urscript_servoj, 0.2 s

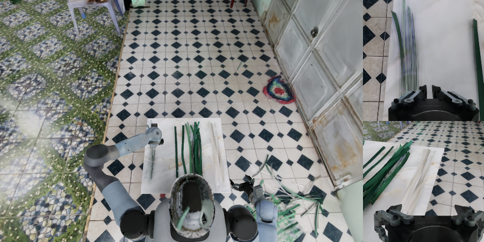R joints -113 76 71 135 19 -33 -38, 293 -333 126, 77 21 -60, 25 -97 -2, 103. L joints 149 52 -97 -88 -147 27 -52, 566 174 53, 27 -1 -96, 1 -100 1, 12. Camera -99 38 1385, 54 -2 -84, -3 -100 1
servoj([-1.9701, 1.3346, 1.2386, 2.3502, 0.3389, -0.5751, -0.6567]) # right
rq_move(0) # right
servoj([2.6028, 0.9008, -1.6874, -1.5306, -2.5602, 0.4665, -0.9016]) # left
rq_move(225) # left

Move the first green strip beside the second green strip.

servoj([2.6025, 0.8818, -1.6732, -1.5287, -2.5464, 0.4796, -0.8876]) # left
rq_move(228) # left
